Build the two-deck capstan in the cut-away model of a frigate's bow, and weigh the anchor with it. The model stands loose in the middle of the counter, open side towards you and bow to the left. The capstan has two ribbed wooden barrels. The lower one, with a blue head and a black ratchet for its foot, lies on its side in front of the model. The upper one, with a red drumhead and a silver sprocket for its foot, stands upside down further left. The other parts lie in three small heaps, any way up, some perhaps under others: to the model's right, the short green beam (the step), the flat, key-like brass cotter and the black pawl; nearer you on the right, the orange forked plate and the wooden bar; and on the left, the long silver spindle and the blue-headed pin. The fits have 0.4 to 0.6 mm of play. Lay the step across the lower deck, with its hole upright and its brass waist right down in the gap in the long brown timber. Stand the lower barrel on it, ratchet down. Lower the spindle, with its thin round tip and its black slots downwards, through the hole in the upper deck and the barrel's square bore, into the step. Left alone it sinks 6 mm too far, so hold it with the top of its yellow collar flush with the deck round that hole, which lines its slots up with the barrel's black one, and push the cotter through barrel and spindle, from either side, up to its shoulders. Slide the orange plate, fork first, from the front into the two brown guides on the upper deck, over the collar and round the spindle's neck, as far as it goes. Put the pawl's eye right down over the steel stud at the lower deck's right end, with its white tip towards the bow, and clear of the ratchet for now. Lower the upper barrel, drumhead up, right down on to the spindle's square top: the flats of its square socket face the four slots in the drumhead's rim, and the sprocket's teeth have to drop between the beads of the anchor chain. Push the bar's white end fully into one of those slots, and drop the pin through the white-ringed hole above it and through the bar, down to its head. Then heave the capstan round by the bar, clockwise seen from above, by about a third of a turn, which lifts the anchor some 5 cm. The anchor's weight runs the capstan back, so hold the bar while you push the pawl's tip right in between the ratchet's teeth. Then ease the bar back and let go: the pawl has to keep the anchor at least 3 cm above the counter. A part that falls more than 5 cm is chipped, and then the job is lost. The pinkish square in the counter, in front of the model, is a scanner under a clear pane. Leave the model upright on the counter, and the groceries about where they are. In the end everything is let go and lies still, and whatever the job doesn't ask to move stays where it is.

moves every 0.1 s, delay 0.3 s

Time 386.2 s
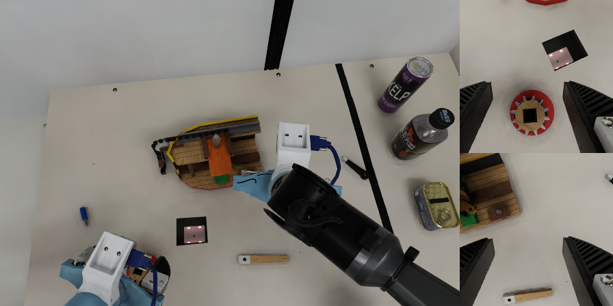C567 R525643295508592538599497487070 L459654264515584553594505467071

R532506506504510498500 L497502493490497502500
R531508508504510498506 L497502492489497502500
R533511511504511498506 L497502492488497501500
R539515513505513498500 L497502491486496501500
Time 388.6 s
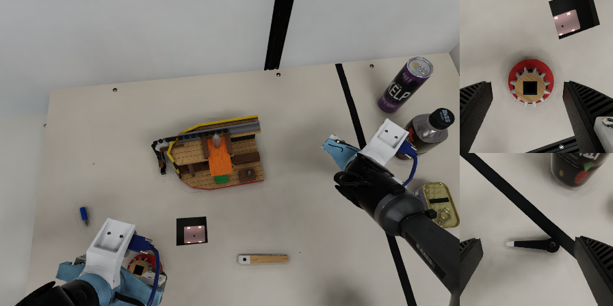C567 R573665315537582544576500435094 L457656258507596527597500474071

R504504501
R503503500
R502503500
R502503500
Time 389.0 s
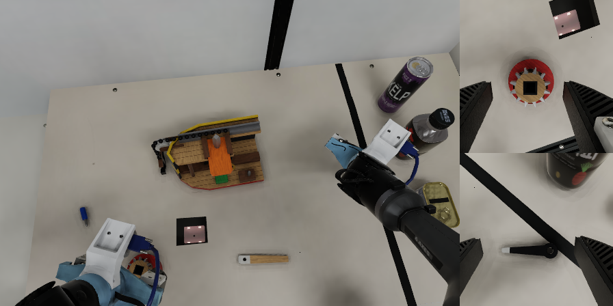C567 R575667315537582543575500434094 L457656258507596527597500474071

R502503500
R502502500
hold
hold
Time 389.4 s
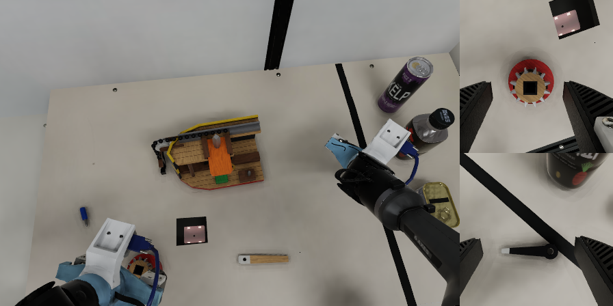C567 R575667315537582543575500434094 L457656258507596527597500475071

hold
R500506501501502499494 L501507500500500501493
R499511501501502500494 L501513499500500501493
R498513501501503500500 L501517499499500500495
R497510499 L501516499
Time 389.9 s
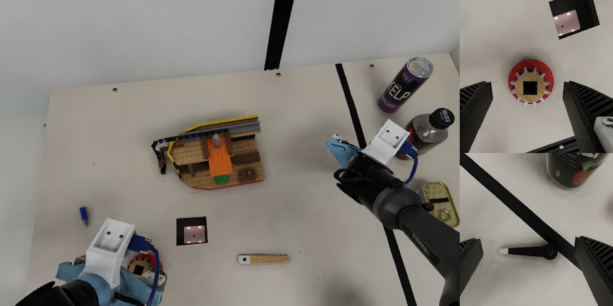C567 R575668316538582542575499434093 L457656258507596527597500475070

R498511497 L500515500
R498511496 L500514499
R498512496 L500515499
R498511496 L500516499
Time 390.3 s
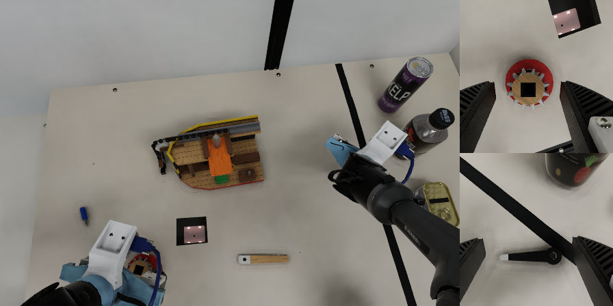C567 R576671317540581542572501431089 L457659258508596527597499474065

R498510496 L500515499
R498509496 L499513500
R498509496 L499512500
R498507496498499500491 L499510500500500502490
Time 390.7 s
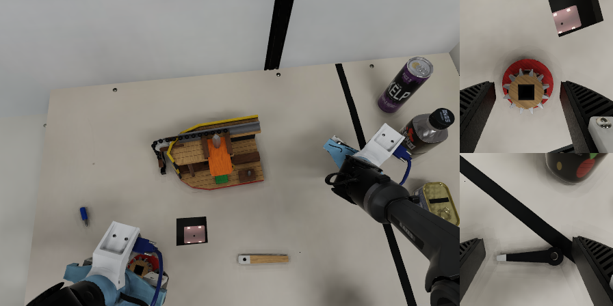C567 R576673317540581542572501431089 L458662258508596527597499474065

R498505495498499500491 L498508500500500502490
R498504495498499500494 L498507500500500502494
R498503495 L498507499
R498503496 L498507499
